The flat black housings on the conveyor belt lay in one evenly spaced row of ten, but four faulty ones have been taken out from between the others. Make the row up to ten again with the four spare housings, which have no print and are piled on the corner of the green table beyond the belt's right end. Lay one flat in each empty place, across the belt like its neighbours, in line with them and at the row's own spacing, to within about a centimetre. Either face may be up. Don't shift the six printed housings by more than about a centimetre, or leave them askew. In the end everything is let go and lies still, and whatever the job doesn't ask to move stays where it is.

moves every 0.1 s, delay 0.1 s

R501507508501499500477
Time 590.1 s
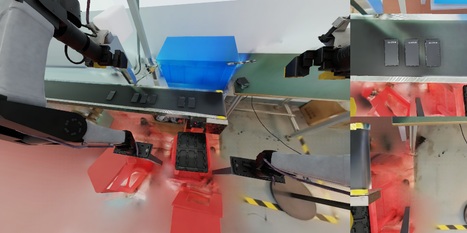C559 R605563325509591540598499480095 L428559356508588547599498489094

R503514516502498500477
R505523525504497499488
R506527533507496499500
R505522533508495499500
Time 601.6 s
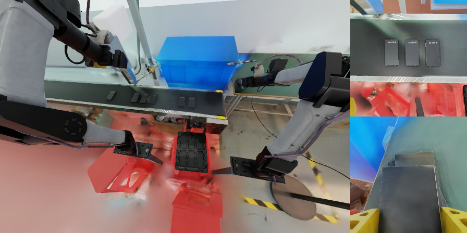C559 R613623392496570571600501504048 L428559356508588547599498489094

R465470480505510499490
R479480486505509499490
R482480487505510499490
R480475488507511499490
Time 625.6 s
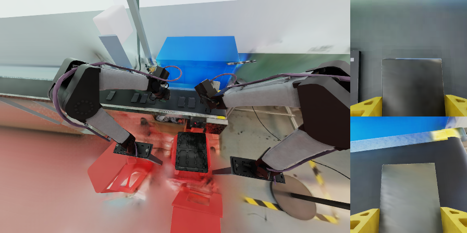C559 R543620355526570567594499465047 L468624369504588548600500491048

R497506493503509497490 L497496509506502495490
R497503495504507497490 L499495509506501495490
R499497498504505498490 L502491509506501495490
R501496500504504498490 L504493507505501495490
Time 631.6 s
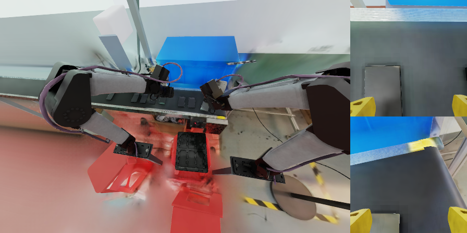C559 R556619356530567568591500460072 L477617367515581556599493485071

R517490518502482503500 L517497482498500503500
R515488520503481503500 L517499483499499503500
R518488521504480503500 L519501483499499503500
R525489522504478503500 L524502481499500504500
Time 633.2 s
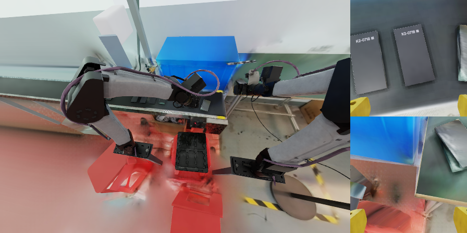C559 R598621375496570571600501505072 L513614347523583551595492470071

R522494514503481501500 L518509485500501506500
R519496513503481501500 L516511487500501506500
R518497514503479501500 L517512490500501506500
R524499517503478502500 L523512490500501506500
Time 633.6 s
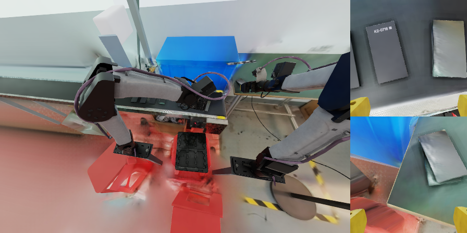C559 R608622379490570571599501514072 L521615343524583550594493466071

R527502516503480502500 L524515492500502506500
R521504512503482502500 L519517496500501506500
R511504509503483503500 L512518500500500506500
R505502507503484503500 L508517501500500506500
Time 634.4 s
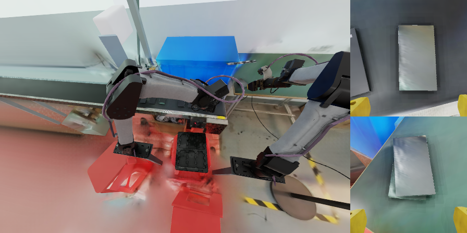C559 R622628387476571567594500533072 L534619343525584548593494463071

R501498506504494503500 L502514503500500505500
R502497507504495503500 L501514503500500504500
R503497507505495503500 L501514504500500504500
R502497505504495503500 L500512503500500504500
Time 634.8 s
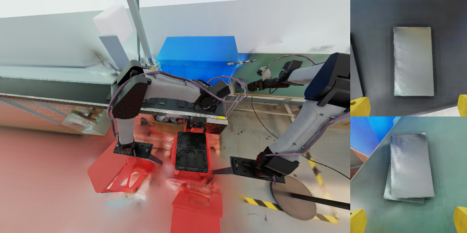C559 R623630389476571566594500534072 L535621343524584548593494463071

R500496503504495504500 L499511503501500504500
R499493502504496504500 L498509503501500504500
R498492502505496504500 L497509502501500504500
R498492502505496503500 L497509502500500504500
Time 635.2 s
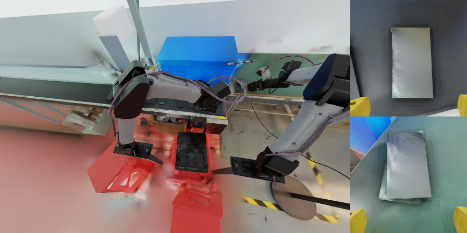C559 R623631390475571566594500535072 L536621344525584548593494463071

R498492501505496503500 L497509502500500504500
R498492501505496504500 L497509502500500504500
R498492501505496503500 L497509502500500504500
R498492501505496503500 L497510502500500504500
R498492501505496503500 L496509502500500504500
R499492501505496503500 L496506501501500503500
R498492501505496503500 L497503501
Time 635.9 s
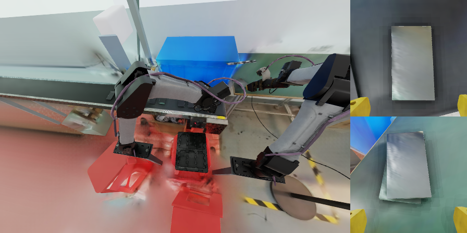C559 R623630390475571566594501535072 L536623344523585548593495463071

R499493501504496503500 L497503501
R498493502504496503500 L497503500
R498494502504496503500 L497503500
R498494502504497503500 L497503501
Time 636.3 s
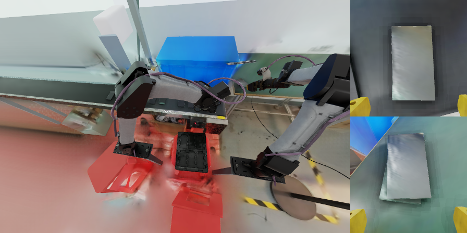C559 R623630389474570567594501535072 L536623344523585548593495463071

R498494502503497502500 L497502501
R499494502503497502500 L497503501
R499494502503497502500 L497503500
R499494502503497502500 L497503500
R499494502503497502500 L497503500
R499494502503497502500 L497503501
R499495501503497502500 L497503501
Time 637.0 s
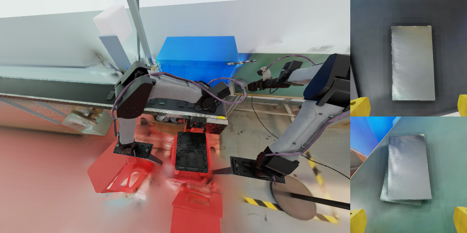C559 R623629390473569567593501536072 L536623344523585548593495463071

R499497500502498502500 L497503500
R498500500 L497502500
R498501500 L497503501
R498501500 L497503500
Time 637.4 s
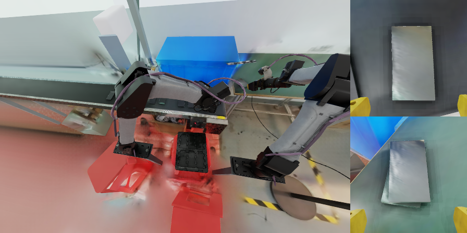C559 R623628390472568568593501537072 L536623344523585548593495463071

L497503500
R491503513 L501505510
R483505523 L504507519
R482506526 L505507521
R480507527 L506509521
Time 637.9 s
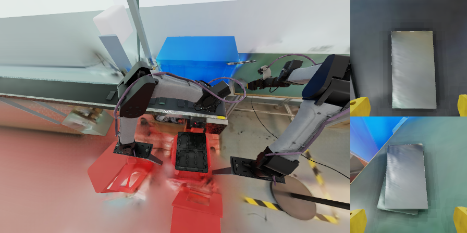C559 R622629393471567568592502538072 L537624347522585548593496463071

R484507525 L507509515
R492506522500502499500 L509509512500502501500
R497507517 L509510508
R500508514 L508510505
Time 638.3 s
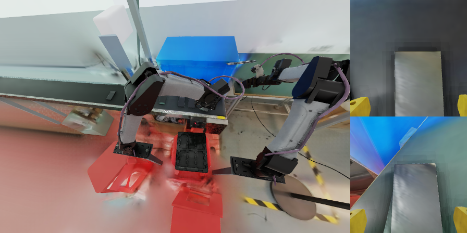C559 R617631400469567567592502540072 L538627353521584549593498464071

R501507510 L506508502
R499507507 L504509500
R498507505 L503509500
R498506505 L503510500
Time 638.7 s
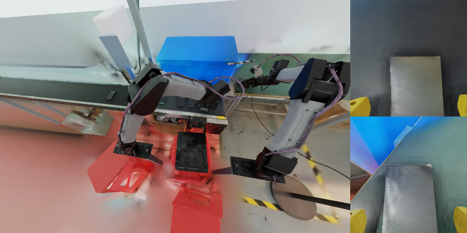C559 R618634402469567567592503539072 L540629354521585549593498463071

R498508505 L502512499
R498509504 L501514499
R498508504 L500514498
R497506504 L498512498
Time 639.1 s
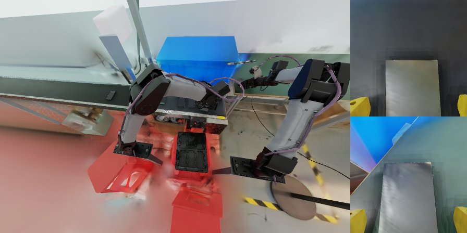C559 R618636402469567568592502539072 L541631354522584550593497463071

R497504503 L497511497
R497504503 L496510497
R497504503 L496510497
R497504502 L495511497498501502500
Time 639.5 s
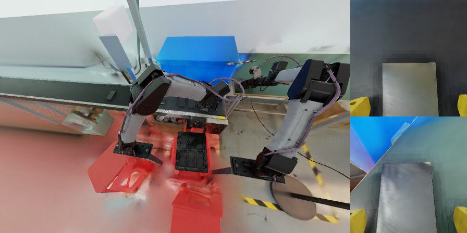C559 R618636402469567568592502539072 L541631354523584550593497463071

R497504502 L496510497
R497504502 L496508497
R497504502 L497508497
R497504502 L497508498
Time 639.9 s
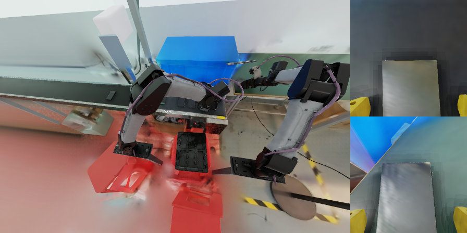C559 R618636402470567568592502539072 L541631354523584550593497463071

R497504502 L497507498
R497504501 L497507497
R499504500 L497507497
R500503499 L497507497
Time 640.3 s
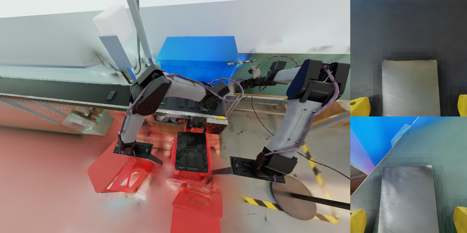C559 R617636403471567568592501539072 L541631354523584549593497462071

R500503499 L497507498
R500502499 L497507498
R500502499 L497507498
R500502498 L497506498
R500502499 L497506498
R500503499 L497506498
R500502499 L497506498
R500502498 L498505498
R500502499 L499503499
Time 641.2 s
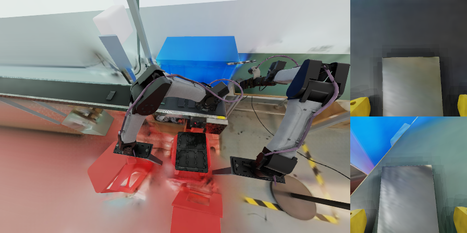C559 R617636403471567568592501538072 L541632354522584549593497462071

R500502499 L499503499
R500502499 L499503499
R500502499 L499503499
R500502499499500500467 L499503499499500500468
R500502499499500500467 L499503499499500500468
R500502499499500500483 L499503499499500500482
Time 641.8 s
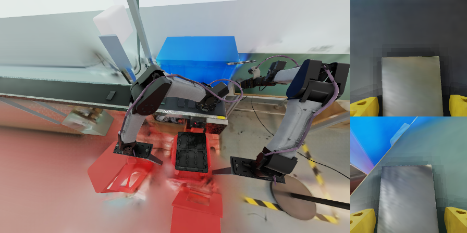C559 R617636403471567568592501538052 L541633354522585549593497462052

R500501499499500500492 L499502500499500500492
R500501499499500500492 L499502500500500500492
R500501499499500500492 L499502500500500500492
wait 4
R500492500501500500490 L500492500500500498490
R501483502503500499490 L502483501501500496490
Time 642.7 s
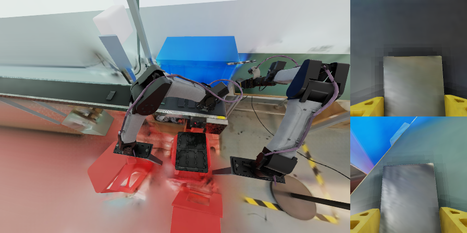C559 R617636403471567568592501538048 L541633354522585548593497462047

R503474497503500499490 L498470502501500497490
R505465493503500499490 L495456503501500497490
R506457488503502499490 L481451505501499497490
R505449486504504498490 L471448508502498496490
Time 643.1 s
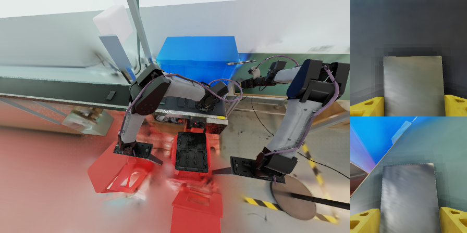C559 R617636402470568567592503538048 L539631354522585548593498462047

R507444486505505498490 L463451509502498496490
R501447485505508498490 L458465508501498498490
R495455482505509499490 L457476507
R488461480504510499490 L458482507501499499490
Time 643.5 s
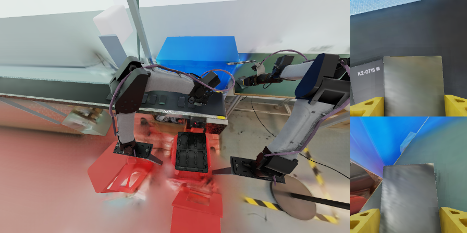C559 R616626397474569568594502534048 L527621357521585549594496466047

R493465488505509498490 L472482505502500497490
R486466493507508498490 L475478507503500496490
R481468494508509497490 L474477508503500495490
R477471489507510498490 L466478510503499495490
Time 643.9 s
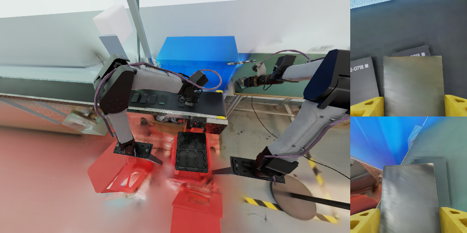C559 R612623390479571567596503526048 L514622359518586548595498468047

R484470495508508498490 L474479509503499495490
R485468497509509497490 L475480509503500495490
R485470496509510497490 L474481508503500495490
R479474491508511498490 L465482509503500496490
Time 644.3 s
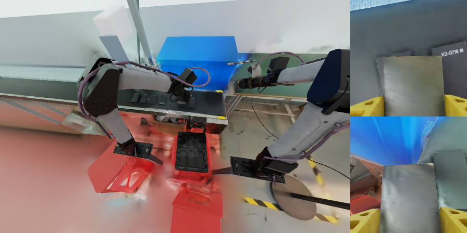C559 R603622385486572568598502518048 L501621361517586548596498471047

R483473496509509498490 L473481509504500496490
R484472497510510498490 L475481509504500496490
R485472496510511498490 L475482509504501496490
R480474492509512499490 L466484510503500496490
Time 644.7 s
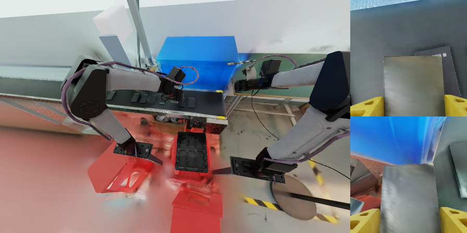C559 R596622381491573568599501512048 L490621364516586548596497473047

R484473496509509499490 L474483509503500496490
R485473496509510499490 L475483508504501496490
R485474495509512499490 L474484508504502497490
R480476491509512499490 L466485509504501497490
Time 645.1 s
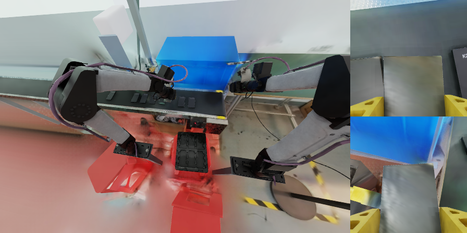C559 R588622377496573568600500506048 L478620366515586548597497476047

R483475494509510500490 L474484509504501497490
R486475495509511500490 L476484509504501497490
R486475494509512500490 L474484509504502497490
R481476490509513500490 L466485510504501497490
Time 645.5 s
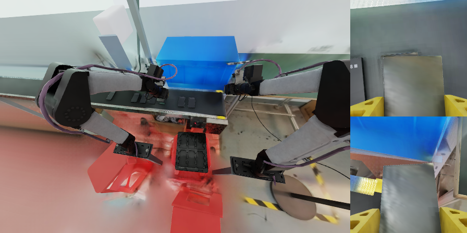C559 R580621373502573568600499499048 L467620368514587548598496479047

R484477493509510500490 L474485508504501498490
R486478493509512500490 L476485509505502498490
R487479492508513501490 L474485509504503498490
R483480488508514501490 L465486510504502498490
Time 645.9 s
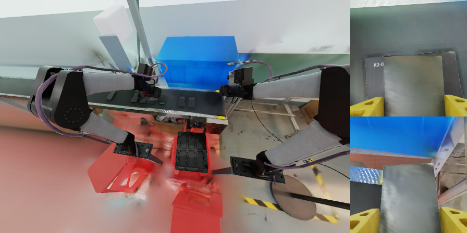C559 R572620370508572569600497492048 L455620371513587548598496481047

R485480490507511501490 L474485509505502498490
R487481489507512501490 L477486508504503498490
R488483488506514501490 L475486508504503498490
R484483486506515501490 L466486511504502498490
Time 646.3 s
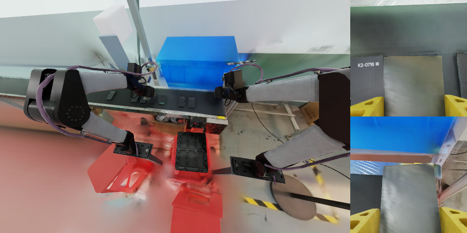C559 R564620366514571569599496483048 L442620373512587548599496484047

R486482489506512501490 L474486510504502499490
R488481491507513501490 L476486511504503499490
R487479493508514502490 L475486513504503498490
R483479492508515502490 L466486515504502498490
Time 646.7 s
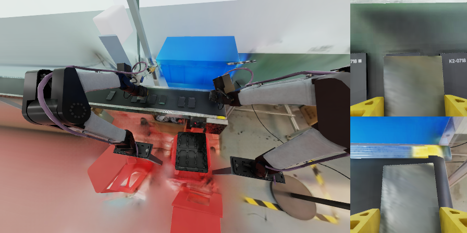C559 R557620360520571567597495476048 L430620375511586549599496486047

R485482494507512502490 L474485514504502499490
R489488493506512501490 L476486514503503499490
R491494492504513500490 L474487514503503499490
R487496490504513500490 L466488515503502499490
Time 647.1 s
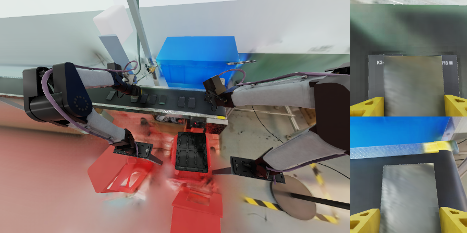C559 R550618358524570567595497470048 L420620377510586550599495489047

R488493493504511500490 L474488512503502499490
R491495493505510500490 L476490512503503499490
R493498493505510500490 L475492513503504499490
R491500493505509500490 L472494514503503499490
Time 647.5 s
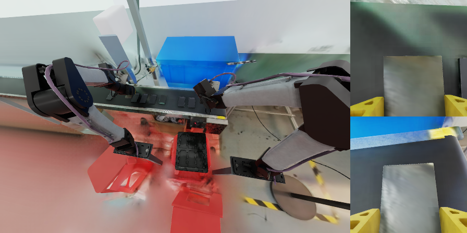C559 R544620354528570565593496464048 L409620379509587549599495491047

R492503494505507500490 L476499513504503499490
R496502498505506501490 L484500512504504499490
R499501500505505500490 L489500512505504499490
R500500501505504500490 L490497514506504499490
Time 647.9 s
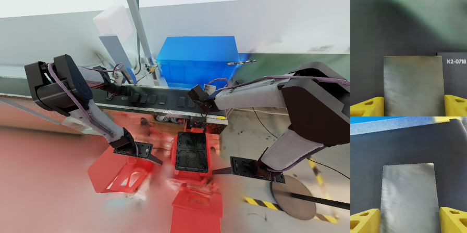C559 R540624351531570564592496461048 L400625380509588548599494491047

R500496502506504500490 L494491515506503500490
R501495503506503500490 L497490515507503500490
R502495504506503501490 L499490514507503500490
R503497504506503500490 L499493513506503500490
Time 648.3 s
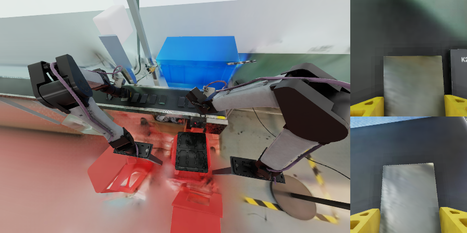C559 R539626351531570564592496460048 L398628381510587548599494490047

R503499503505503500490 L500496511505502500490
R504500502505503500490 L500498509504502499490
R504501502505502500490 L500499509504501499490
R504499501505502500490 L501498507504501499490
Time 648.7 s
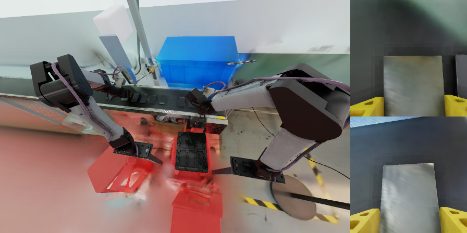C559 R539627351531570564591497459048 L397629382510587549599495490047

R504497501504502499490 L502496506504501499490
R504495502504502499490 L503494505503501499490
R504494502504502499490 L502493505503501499490
R504494502504502499490 L502493505503501499490
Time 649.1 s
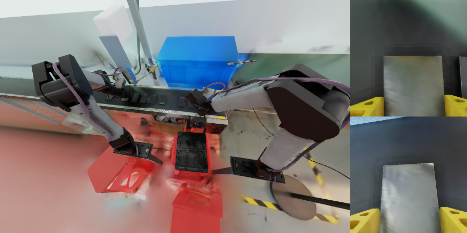C559 R539628351531570564591497459048 L397630383509586550599496489047

R504494502504502499490 L502493505503501499490
R504494502504502499490 L503493505503501499490
R504494502504502499490 L503493505503501498490
R504494501504502499490 L503494504503501498490
R503496500503502500490 L503494504503502498490
R502497500 L503494504503501498490
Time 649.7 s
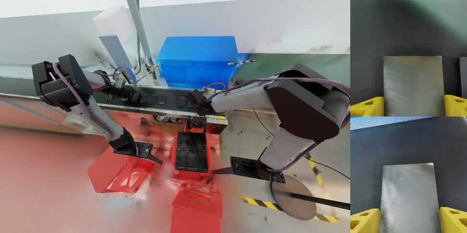C559 R540628352532568566591497458048 L397630383509586550599496489047

R501497500 L503493504502501498490
R501497500 L503494504502501499490
R501497500 L503494504502501499490
R501497500 L503494504502501498490
R500497500 L503494504502501498490
R500498500 L503494504502501499490
R500498500 L503494504502501499490
R500498500 L503494504502501498490
R500498499 L503494504502501498490
R500498499 L503494504502501499490
R500498500 L503494504502501499490
R500498500 L503494504502501498490
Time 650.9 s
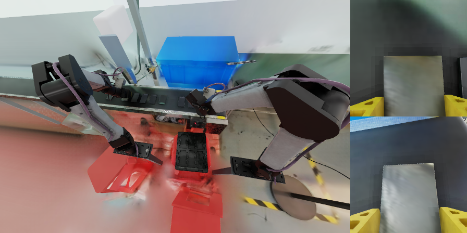C559 R540627352533568566590498457048 L397630383509586550599496489047

R500497500 L503494504502501498490
R500497500 L503494504502501499490
R500498500 L503494504502501499490
R500500499 L500497503
R499503498500501500490 L496500502502499499490
R499507498 L496503502
R499511499 L498506502
R500515500 L501507503503501499490
R501517499 L501506504503501499490
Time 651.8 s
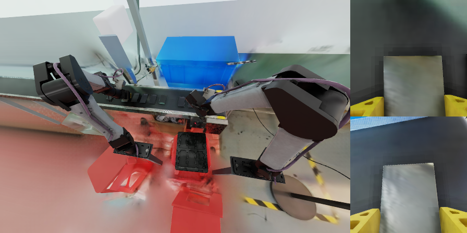C559 R540629351533567566590498457048 L396632382509586550599495491047

R501512499500500500514 L502504504503501499514
R500507500500500500509 L502503504502501499509
R499503501500500500505 L503502503501501499505
R499503501 L503499503
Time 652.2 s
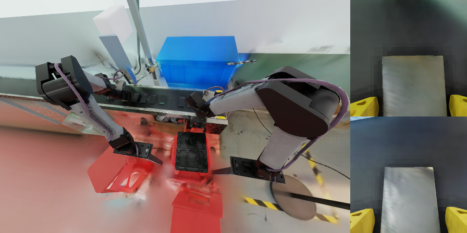C559 R540631351533567566590498456056 L395634383509585552599496490056

R500503500 L503499502
R500503500 L503499502
R500503500 L503499501
R500502500 L503498501
R500501500 L503497501
R498489502502500502500 L502486504503501500500
R496478504505500504500 L500474506506501501500
R497469504504500504500 L504461505506501501500
R498462504504500504500 L507449503506501501500
R505463506503500503500 L519447499506501501500
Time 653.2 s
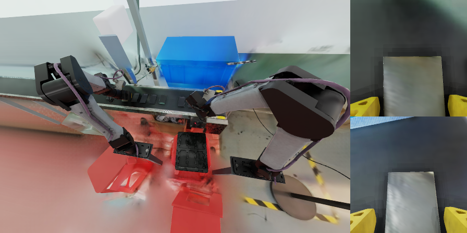C559 R540627351532566568590501456056 L396630382508585553599496490056

R511468508 L530452496505500501500
R515474508 L537463492
R522480510499497500516 L542478485500500499517
R525485511498494500516 L541488481498499498517
